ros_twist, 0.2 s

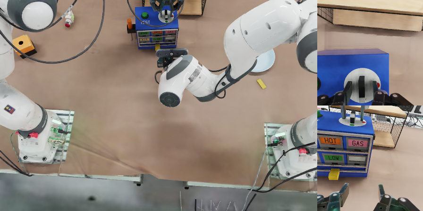R 336 -19 91, 83 -7 -55, 1 -99 14, 53. L 487 29 172, 0 0 -100, 11 -99 0, 35. Camera -250 19 1061, 34 2 -94, 6 -100 0

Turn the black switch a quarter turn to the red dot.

right_twist: {linear: {x: 0.023, y: 0.155, z: -0.067}, angular: {x: 0.26, y: -0.08, z: 0.22}}
right_gripper: {position: 0.054}
left_twist: {linear: {x: -0.002, y: -0.001, z: 0.001}, angular: {x: 0.00, y: 0.00, z: 0.00}}
left_gripper: {position: 0.035}
